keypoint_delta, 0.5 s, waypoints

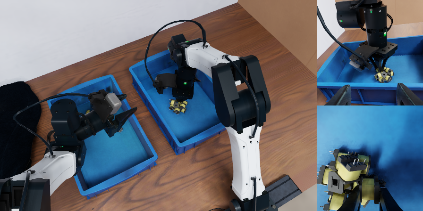R 72 791 531, -8 100 3, 11 -2 99, 15. L -91 643 409, 78 14 61, 60 16 -79, 46. Camera 834, 0 85 53, 100 0 0

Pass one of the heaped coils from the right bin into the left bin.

R514437510447484475465498456 L500500500503501497497500504
